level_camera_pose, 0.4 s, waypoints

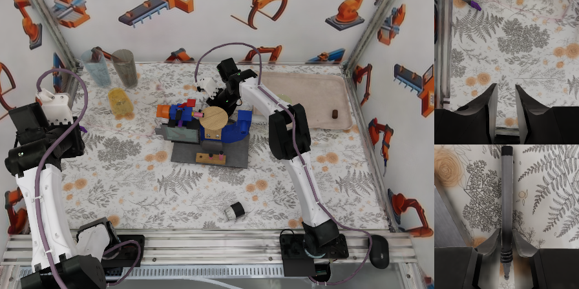R 32 933 650, -44 89 14, 39 5 92, 12. L -371 722 405, -7 71 70, 99 0 10, 22. Camera 954, 2 87 49, 100 -2 0
R508733412456589514539505592012 L407681351493571570599500510022

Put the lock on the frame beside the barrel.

R519713413454588515530499595000 L407681351493570571599500510021
